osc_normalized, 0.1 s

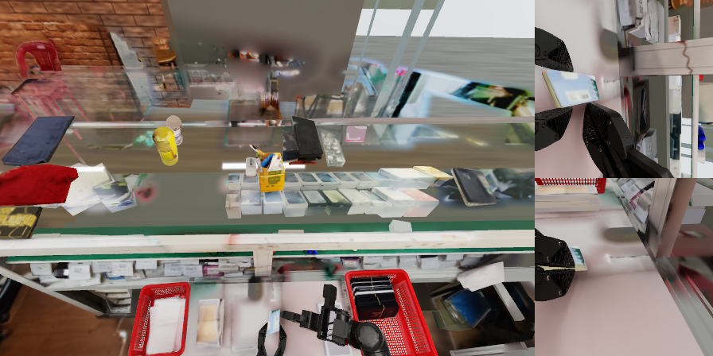R 359 -48 16, 26 70 -66, -6 -67 -74, 0. L 318 -14 8, 94 -10 -33, -11 -99 0, 44. Camera 145 4 1130, 62 2 -78, 3 -100 0

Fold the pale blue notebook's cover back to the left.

[-0.001, 0.001, 0.003, 0.000, 0.000, 0.000, 1.00, 0.000, 0.000, 0.000, 0.000, 0.000, 0.000, 0.13]
